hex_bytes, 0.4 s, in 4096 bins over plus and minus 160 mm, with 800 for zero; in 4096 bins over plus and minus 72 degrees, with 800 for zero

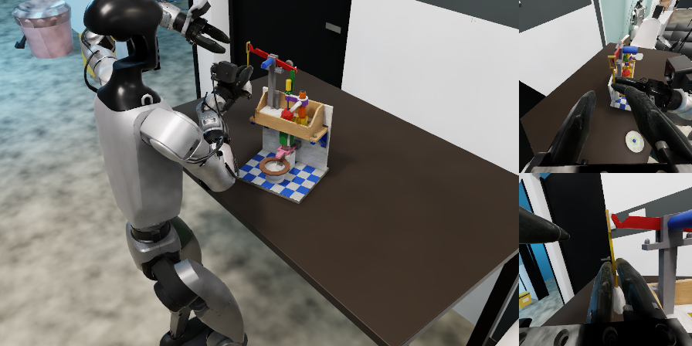R -34 511 1131, 51 -27 81, 85 2 -53, 3. L -94 453 1161, 89 42 -17, -24 12 -96, 40. Camera 783, 0 60 80, 100 0 0

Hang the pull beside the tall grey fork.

8088838067FF806806FFF8008008008008008006DD
